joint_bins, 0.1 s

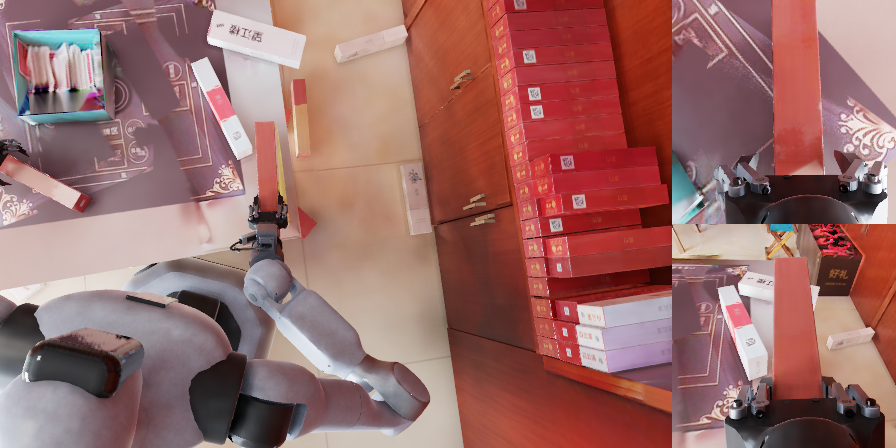R joints -58 38 -25 125 57 -24 46, 391 -130 251, 73 15 -67, 29 -95 10, 47. L joints 42 -25 24 -57 14 -29 48, 305 527 64, -5 -22 -97, -97 23 0, 85. Camera 193 -145 1573, 13 -12 -98, 24 -96 15

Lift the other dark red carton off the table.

123 135 132 131 132 133 147 91 128 128 128 128 128 128 128 238
